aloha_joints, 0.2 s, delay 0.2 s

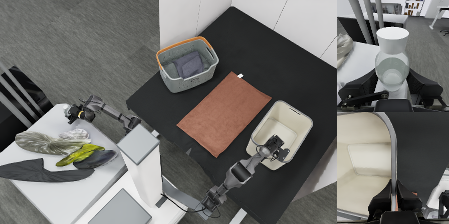R joints -9 102 -86 0 70 78, 379 -364 194, 17 2 -98, -98 -5 -17, 8. L joints 109 162 -79 1 -52 -3, -168 835 -116, -27 85 -44, 95 31 0, 61. Camera -403 -318 1751, 34 30 -89, 67 -74 1
[1.899, 2.831, -1.373, 0.018, -0.905, -0.053, 0.61, -0.162, 1.773, -1.507, 0.008, 1.225, 1.370, 0.08]

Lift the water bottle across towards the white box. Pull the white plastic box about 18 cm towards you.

[1.891, 2.602, -1.183, 0.020, -0.842, -0.050, 0.20, -0.202, 1.536, -1.214, 0.017, 1.182, 1.312, 0.02]
